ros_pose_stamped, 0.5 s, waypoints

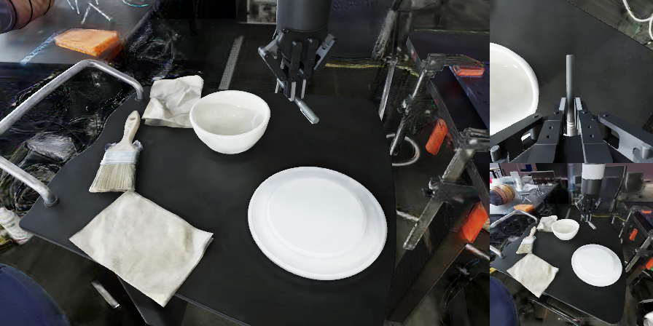R 436 -34 94, 0 0 -100, -89 -46 0, 9. Camera 457 457 393, 10 -71 -70, -99 -12 -1
pose: {position: {x: 0.4361, y: -0.0335, z: 0.0938}, orientation: {x: -0.855, y: 0.518, z: 0.000, w: 0.000}}
gripper: {position: 0.0094}

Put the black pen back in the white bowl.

pose: {position: {x: 0.5123, y: -0.0219, z: 0.1025}, orientation: {x: -0.855, y: 0.518, z: -0.003, w: -0.001}}
gripper: {position: 0.0000}
